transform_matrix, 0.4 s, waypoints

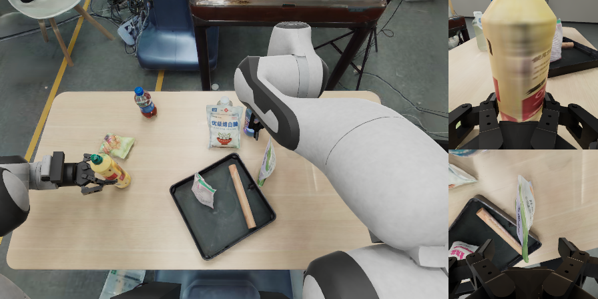R 550 -148 213, -36 -4 -93, -17 -98 10, 85. L 445 365 95, 22 -92 -33, -97 -24 2, 49. Camera 223 -32 895, 38 3 -92, 8 -100 -1
right matrix: 0.918 -0.168 -0.359 0.550 -0.193 -0.980 -0.036 -0.148 -0.346 0.102 -0.933 0.213; gripper: 0.085
left matrix: 0.096 -0.971 0.221 0.445 -0.320 -0.240 -0.916 0.365 0.942 0.018 -0.334 0.095; gripper: 0.049

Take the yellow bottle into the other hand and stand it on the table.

left matrix: 0.071 -0.973 0.220 0.442 -0.303 -0.231 -0.925 0.364 0.950 -0.001 -0.311 0.093; gripper: 0.009
